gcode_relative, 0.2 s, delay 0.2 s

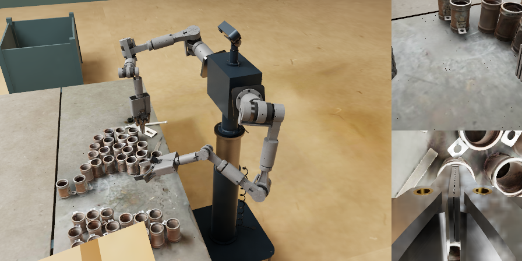R 443 -91 192, 0 -1 -100, 99 17 0, 0. L 530 187 165, 81 -43 -40, -46 -89 2, 81. Base. Camera 707 1475 1260, -27 -78 -56, -94 33 0

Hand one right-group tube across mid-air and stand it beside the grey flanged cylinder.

T1 G91 G1 X-4.7 Y-4.3 Z-11.8 A-0.2 B0.0 C-5.6 S15.0
